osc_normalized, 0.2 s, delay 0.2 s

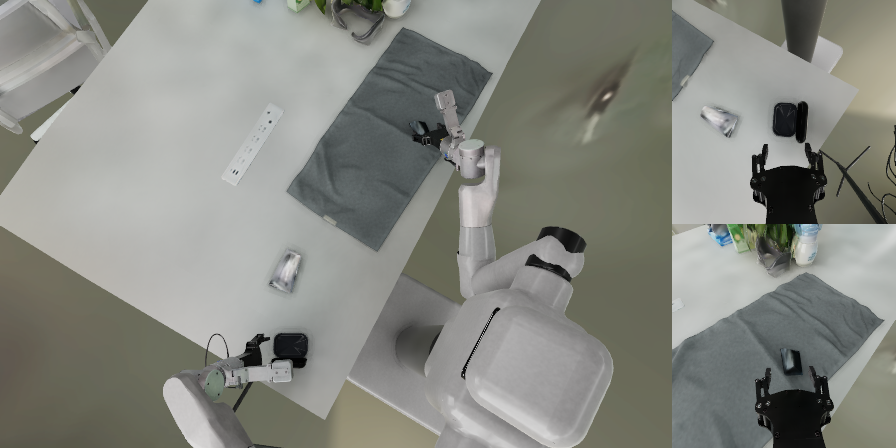R 339 -542 90, 53 -46 -71, -67 -75 -1, 70. L 431 231 107, -24 -34 -91, -57 81 -15, 69. Camera 301 92 1246, 12 -21 -97, -88 -48 0

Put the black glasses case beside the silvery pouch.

[0.000, 0.000, 0.000, 0.000, 0.000, 0.000, -1.00, -0.011, 0.023, 0.005, 0.006, -0.018, -0.043, -1.00]
